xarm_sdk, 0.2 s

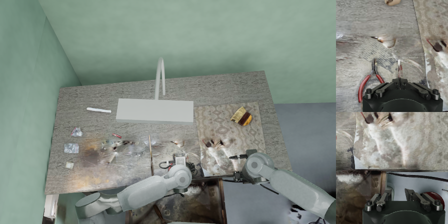R 392 -284 106, 8 5 -100, 15 -99 -3, 31. L 477 -50 29, 49 -10 -87, 6 -99 16, 4. Camera 65 9 1406, 45 3 -89, 5 -100 -1
right.set_servo_cartesian([392.3, -284.4, 106.4, -178.1, -5.2, 8.3])
right.set_gripper_position(298)
left.set_servo_cartesian([477.5, -50.3, 29.1, 169.8, -28.4, 8.6])
left.set_gripper_position(38)

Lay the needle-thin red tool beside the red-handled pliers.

right.set_servo_cartesian([392.2, -284.3, 106.4, -178.0, -5.1, 8.3])
right.set_gripper_position(304)
left.set_servo_cartesian([476.6, -53.8, 15.9, 169.8, -28.3, 8.6])
left.set_gripper_position(0)
